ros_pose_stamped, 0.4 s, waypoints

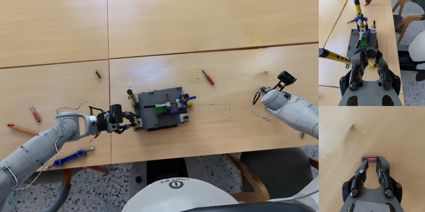R 447 -590 33, 42 -46 -78, -74 -67 0, 23. L 332 136 206, 8 -89 -44, -100 -9 0, 24. Camera 238 32 909, 20 -2 -98, -9 -100 0
right_pose: {position: {x: 0.4474, y: -0.5899, z: 0.0332}, orientation: {x: 0.863, y: -0.381, z: 0.303, w: 0.135}}
right_gripper: {position: 0.0228}
left_pose: {position: {x: 0.3318, y: 0.1364, z: 0.2057}, orientation: {x: 0.626, y: -0.573, z: 0.390, w: 0.358}}
left_gripper: {position: 0.0238}

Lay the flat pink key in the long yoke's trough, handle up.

right_gripper: {position: 0.0000}
left_pose: {position: {x: 0.3325, y: 0.1290, z: 0.2044}, orientation: {x: 0.624, y: -0.569, z: 0.395, w: 0.361}}
left_gripper: {position: 0.0000}
